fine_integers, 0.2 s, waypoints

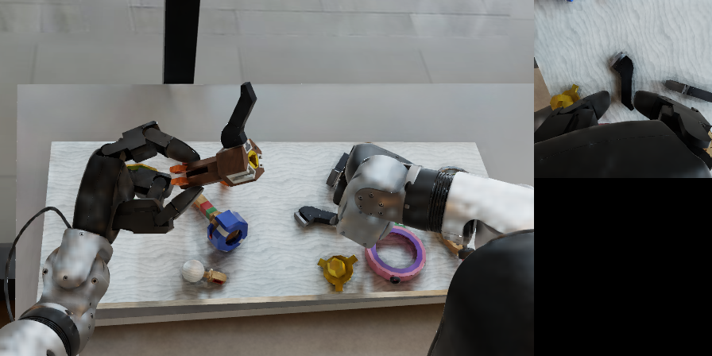R 352 -31 88, 2 27 -96, 96 -27 -6, 25, tips -20 82 123, -18 115 115, -53 60 56. L 293 162 234, 3 -98 22, 88 13 45, 23, tips 2 67 127, 2 97 130, 42 40 58. Camera -135 202 780, 61 -16 -78, -8 -99 14
35248,-3061,8847,-23336,-17572,-2646,2503,-2000,8247,12336,-1814,11472,11525,-5334,5990,5641,29333,16248,23415,11933,7483,-8904,2283,196,6737,12684,157,9748,13046,4234,4038,5842

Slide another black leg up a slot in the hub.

35442,-2725,7842,-23315,-17603,-2645,2262,-2012,8192,12350,-1806,11446,11518,-5334,5990,5639,29310,16239,23414,11934,7481,-8905,0,195,6750,12676,166,9784,13057,4234,4038,5841
